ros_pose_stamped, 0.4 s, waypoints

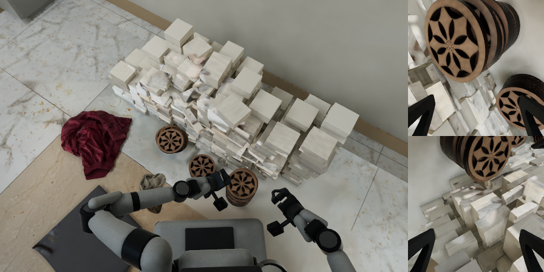R 227 -262 382, 55 17 -82, 57 64 52, 88. L 330 -52 250, 24 -52 -82, -34 75 -57, 89. Camera 44 42 1382, 41 -2 -91, -2 -100 1
right_pose: {position: {x: 0.2268, y: -0.2619, z: 0.3823}, orientation: {x: 0.379, y: 0.875, z: 0.196, w: 0.228}}
right_gripper: {position: 0.0885}
left_pose: {position: {x: 0.3296, y: -0.0522, z: 0.2498}, orientation: {x: -0.201, y: 0.933, z: -0.292, w: 0.063}}
left_gripper: {position: 0.0893}

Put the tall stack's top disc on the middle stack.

right_pose: {position: {x: 0.2266, y: -0.2617, z: 0.3823}, orientation: {x: 0.379, y: 0.876, z: 0.196, w: 0.227}}
right_gripper: {position: 0.0900}
left_pose: {position: {x: 0.3214, y: -0.0850, z: 0.2418}, orientation: {x: -0.175, y: 0.940, z: -0.289, w: 0.051}}
left_gripper: {position: 0.0898}
